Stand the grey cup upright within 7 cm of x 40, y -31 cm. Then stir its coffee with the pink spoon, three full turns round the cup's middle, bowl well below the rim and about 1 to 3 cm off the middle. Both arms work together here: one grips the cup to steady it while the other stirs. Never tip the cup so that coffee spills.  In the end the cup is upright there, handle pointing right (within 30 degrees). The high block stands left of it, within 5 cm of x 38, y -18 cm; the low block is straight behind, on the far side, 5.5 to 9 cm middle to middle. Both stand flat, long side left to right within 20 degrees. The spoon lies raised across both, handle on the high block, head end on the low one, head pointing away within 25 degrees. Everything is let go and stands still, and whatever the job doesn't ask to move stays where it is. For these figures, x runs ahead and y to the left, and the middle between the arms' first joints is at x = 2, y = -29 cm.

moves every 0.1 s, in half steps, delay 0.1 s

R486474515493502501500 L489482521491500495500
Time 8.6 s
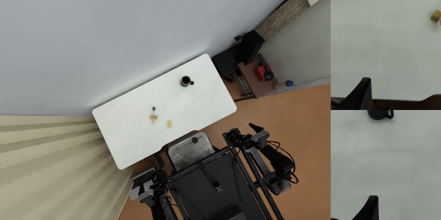C586 R614677237464566566589503546100 L478679165465568564586497551100

R469450529483504503500 L480464544482500491500
R455438544479504505500 L471458561479500489490
R447438556480506508500 L466460570482500491490
R446444558481506506500 L467470569484500492495
R444454561481508506500 L470478572486502493494
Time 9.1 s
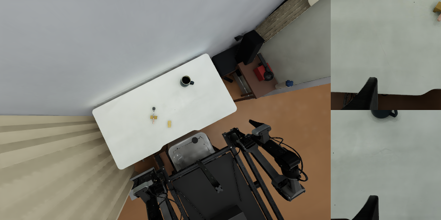C586 R609669242465572560590507543100 L475674172469577555586498551091

R440464564480508508500 L470486577486502493494
R438470567479510510500 L470490581486504493500
R454478551486508509500 L478492561492502494500
R458482546486510513500 L487500565494506495493
R456484547486514515500 L494508573492510494493
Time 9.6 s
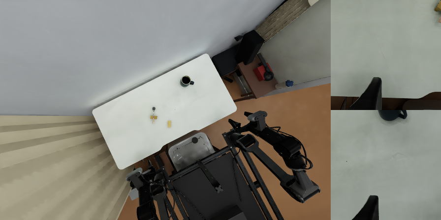C586 R597662254465579550592517537100 L469672186474586545587500550084

R448484552482518518500 L495514589488512492500
R459488540486514515500 L496510570492508494500
R462494539486514515500 L503516569492508494493
R459498540486514515500 L510524573492510494493
R455500549483518516500 L513528583490514493500
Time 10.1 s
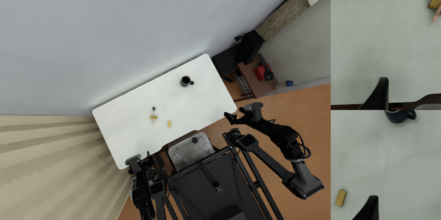C586 R590660262463582544592528526100 L468676199482590539590500544074

R464498540486516513500 L511524566493510496500
R466500541486516513500 L515530564493510496493
R463504542484518514500 L520534566493512496493
R460504547483520516500 L524542575491512495500
R469504538486516513500 L519532559493510496500
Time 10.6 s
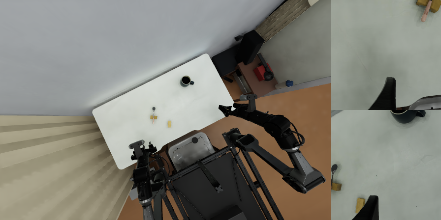C586 R582661270461583539592538512100 L471684212489594531593499536066

R469508538485518512500 L525536556493510496493
R468508540484518514500 L530542556493510496493
R463512546483522516500 L537552564490512497500
R472508537486518513500 L528540550495510497500
R472510537486518513500 L533542546495510497500
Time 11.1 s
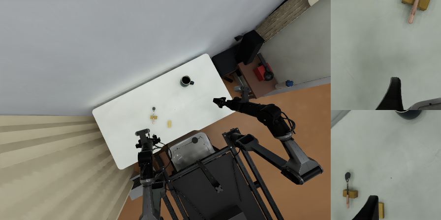C586 R577664276459585533590544497100 L476692222493596525596499529059

R472512542485518512500 L537548546494510499500
R467516546484522514500 L545558552490512497500
R475512536487518512500 L534544542494510499500
R475514536486518513500 L535546538494510499500
R475516541485520512500 L540552536494510499500
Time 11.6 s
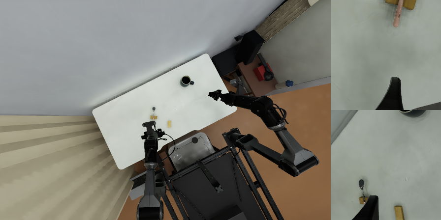C586 R571667283457585529585549481100 L482703230496598519598500521059

R469520547482522513500 L548564538492512498500
R476516537486518511500 L538550531494508499500
R478518538487520512500 L538550526494508499500
R477522540485520512500 L543556526494508499500
R474526547482524513500 L549566527492510498500
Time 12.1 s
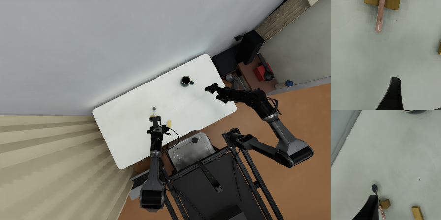C586 R566671290454585525578552465100 L490715236498599512599500514059

R478520538486518511500 L538552522494508499500
R479522536488520510500 L540554518496508500500
R480526539486522511500 L544558516494510499500
R477532544483524511500 L553570516493510501500
R482524536486520511500 L541554512494508499500
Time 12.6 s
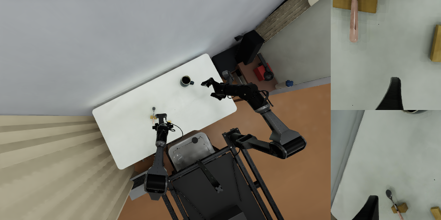C586 R561677297452585522569551449100 L498727239499600506600501507059

R482526536486520509500 L541556508496508500500
R483528538486520511500 L543560504493508501500
R480536544483524511500 L550572503493510501500
R484528535486520509500 L539556502493508501500
R481538542484524510500 L523532503
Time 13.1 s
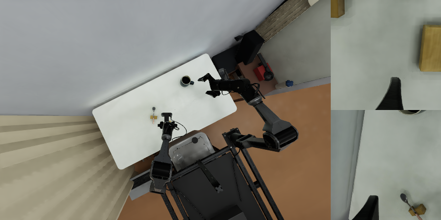C586 R558683303450585519559548435100 L506740239498600500600502501059

R479548550478530511500 L511510505
R483540543483526511500 L506500505
R484548544480528512500 L506500505
R483554547478530511500 L505500503
R485544542484526510500 L504502502
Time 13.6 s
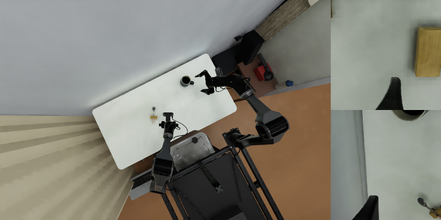C586 R554692310449584516545542421100 L508743239498600499600502499059

R486552540479528510500
R487558543478530511500
R490548537481526511500
R492556538479528510500
R491562540478532509500
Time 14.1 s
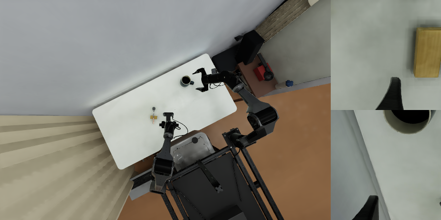C586 R551703317447584514528533410100 L508743239498600499600502499059

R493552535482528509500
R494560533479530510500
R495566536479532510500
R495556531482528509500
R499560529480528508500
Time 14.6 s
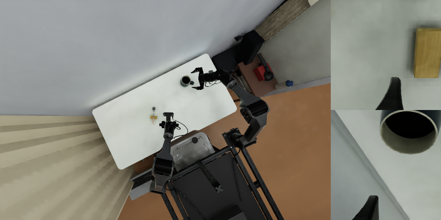C586 R550716323445583512508519402100 L508743239498600499600502499059

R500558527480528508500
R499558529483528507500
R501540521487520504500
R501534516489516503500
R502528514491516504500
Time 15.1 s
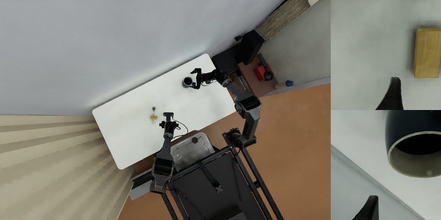C586 R549728327445583511493508401100 L508743239498600499600502499059

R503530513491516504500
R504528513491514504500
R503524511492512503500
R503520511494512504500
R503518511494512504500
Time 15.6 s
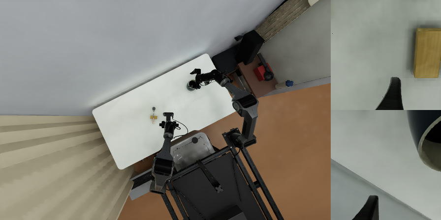C586 R549733328444582511486503401100 L508743239498600499600502499059

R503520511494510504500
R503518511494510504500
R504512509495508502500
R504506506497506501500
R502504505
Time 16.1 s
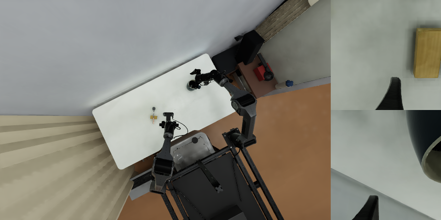C586 R550736329444582511481500402100 L508743239498600499600502499059

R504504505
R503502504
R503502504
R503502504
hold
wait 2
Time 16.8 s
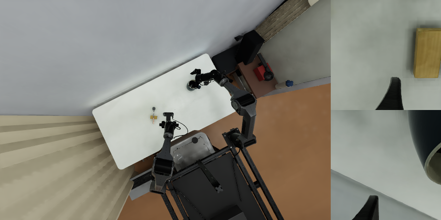C586 R550736329444582511480499402100 L508743239498600499600502499059

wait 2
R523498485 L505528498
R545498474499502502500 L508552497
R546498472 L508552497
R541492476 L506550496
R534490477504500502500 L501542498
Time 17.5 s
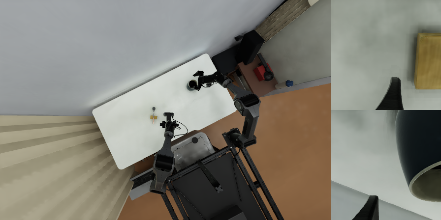C586 R556738326444582511477497403100 L509750239498600499600502499059

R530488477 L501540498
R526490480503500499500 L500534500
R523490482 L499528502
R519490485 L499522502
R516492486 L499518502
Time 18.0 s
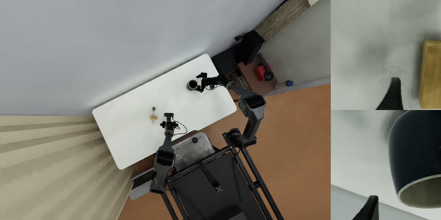C586 R561737323444582512476498403100 L510757238498600499600502499059

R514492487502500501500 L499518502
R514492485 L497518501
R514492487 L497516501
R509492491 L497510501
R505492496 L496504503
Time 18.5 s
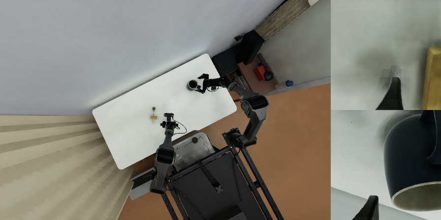C586 R565737321444582513475498403100 L510761238498600499600502498059

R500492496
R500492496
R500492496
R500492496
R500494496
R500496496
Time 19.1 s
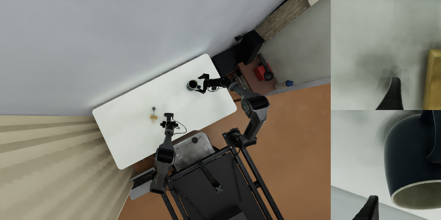C586 R565736321444581513475499403100 L509761238498600499600502499059

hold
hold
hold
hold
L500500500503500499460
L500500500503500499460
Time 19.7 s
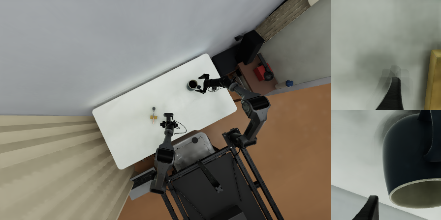C586 R565736320444581513476499403100 L509761238498600499600502499052

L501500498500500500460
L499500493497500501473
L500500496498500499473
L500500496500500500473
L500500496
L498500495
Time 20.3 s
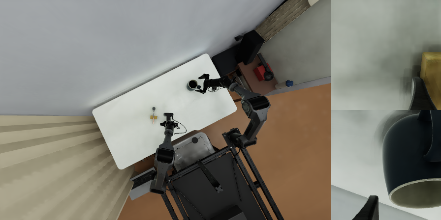C586 R565736320444581513476499403100 L509761239499600500600501499028

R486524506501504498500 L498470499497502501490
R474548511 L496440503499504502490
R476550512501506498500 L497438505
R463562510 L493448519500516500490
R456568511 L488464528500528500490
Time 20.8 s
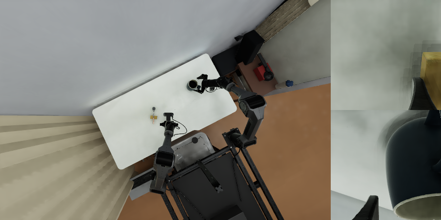C586 R562741321444582515473500404100 L509754239498600500600502498028

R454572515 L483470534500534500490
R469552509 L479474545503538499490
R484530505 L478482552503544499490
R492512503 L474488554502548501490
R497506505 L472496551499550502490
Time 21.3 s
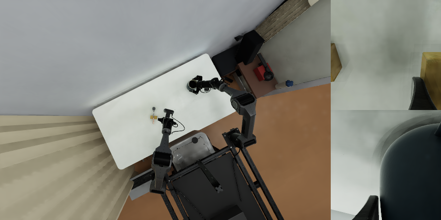C586 R556750322445582515473499404100 L504750246498600501596503473028

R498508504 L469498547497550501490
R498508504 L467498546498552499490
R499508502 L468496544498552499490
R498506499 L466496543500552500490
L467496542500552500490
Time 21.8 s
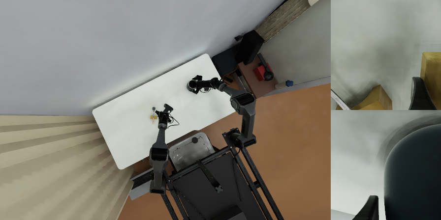C586 R556751323445582516473500404100 L497750255498600501581503442028

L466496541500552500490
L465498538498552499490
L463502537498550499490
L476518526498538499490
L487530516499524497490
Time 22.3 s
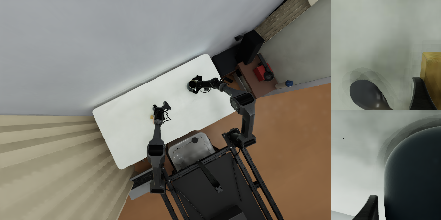C586 R556751323445582516473500404100 L489751262498600501556502417028

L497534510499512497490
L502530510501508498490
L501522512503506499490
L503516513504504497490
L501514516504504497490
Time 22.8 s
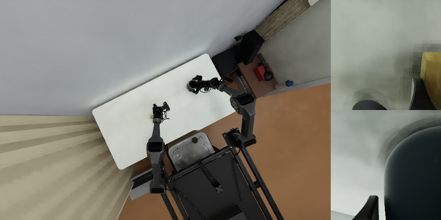C586 R556751323445582516472500404100 L487758262498600499549500413028

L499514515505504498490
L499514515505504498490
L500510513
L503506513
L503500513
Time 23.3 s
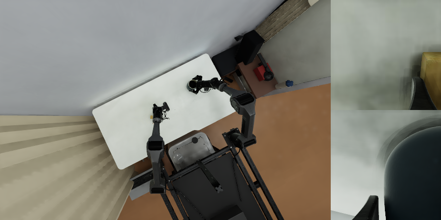C586 R556751323445582516472500404100 L487761262498600499547500412028

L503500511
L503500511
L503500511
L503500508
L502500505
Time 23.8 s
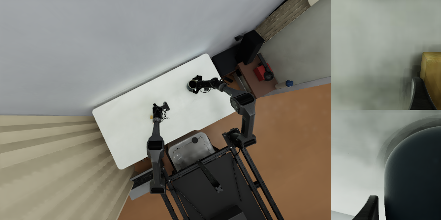C586 R556751323445582516472500404100 L487761263498600500546501411028

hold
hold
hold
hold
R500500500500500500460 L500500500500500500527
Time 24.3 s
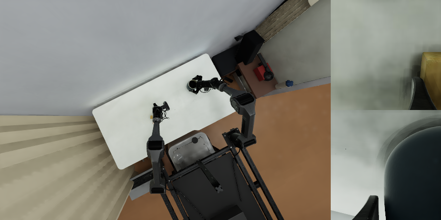C586 R556751323445582516473500404100 L487761264499600501546501411028

R500500500500500500460 L500500500500500500527
R500500500499500502460 L500500500500500500523
R500500500499500502460
R500500500500500500460
hold
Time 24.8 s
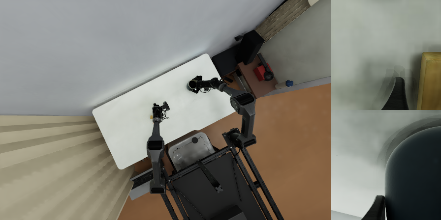C586 R556751323445582516472500404090 L487761264499600501546501411054

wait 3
R499486497
R499472497
R487462482500492500490
R476452468500486500490
R458450451501476503490
R442450439503468504490
R448452453504474506490
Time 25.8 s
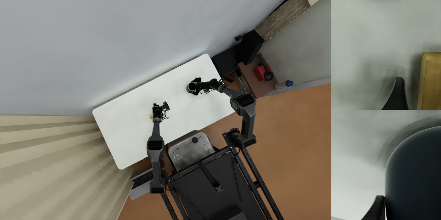C586 R554750317446584510479498402090 L487761264499600501546501411054

R446456452504472505490
R443460448504470505490
R449462454506472505490
R446462448506468505490
R441462440504466506490
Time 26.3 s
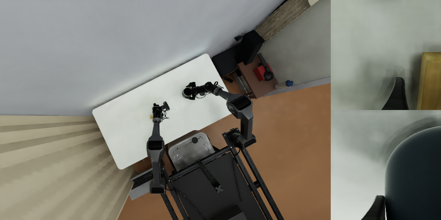C586 R544749305445583500497498400090 L487761264499600501546501411054

R444460447504470506490
R442460443504468506490
R438460441504466506490
R442460450504470506490
R441460449504468506490
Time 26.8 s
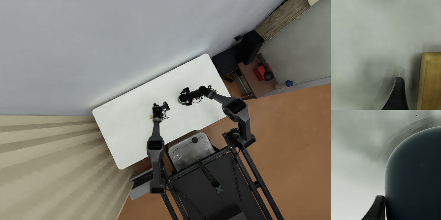C586 R535749293446583489516497401090 L487761264499600501546501411054

R441464448504468506490
R449466456504474506490
R456476459502476505490
R460482464502478505490
R465486471503480504490
